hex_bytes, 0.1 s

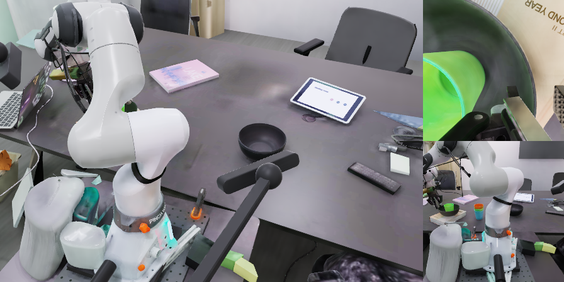R -446 792 1272, 24 96 -15, -87 29 41, 33. Camera 899, 0 61 80, 100 0 0

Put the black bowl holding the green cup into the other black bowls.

800800800804808800AA3
